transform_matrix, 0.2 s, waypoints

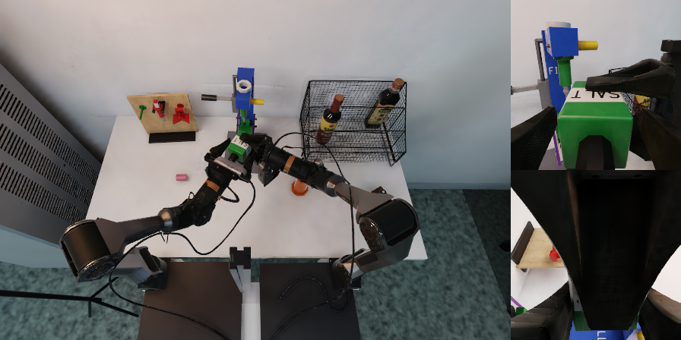R 326 17 287, 48 88 1, -2 0 100, 50. L 305 30 288, 87 -50 -1, -50 -87 -2, 79. Camera -110 0 965, 46 -2 -89, 0 -100 2
right matrix: -0.877 -0.022 0.480 0.326 0.480 -0.004 0.877 0.017 -0.018 1.000 0.015 0.287; gripper: 0.050
left matrix: -0.004 -0.498 0.867 0.305 -0.020 -0.867 -0.498 0.030 1.000 -0.019 -0.006 0.288; gripper: 0.079

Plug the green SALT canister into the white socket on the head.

right matrix: -0.877 -0.022 0.480 0.326 0.480 -0.006 0.877 0.017 -0.016 1.000 0.015 0.287; gripper: 0.036
left matrix: 0.000 -0.494 0.870 0.303 -0.014 -0.869 -0.494 0.031 1.000 -0.012 -0.007 0.287
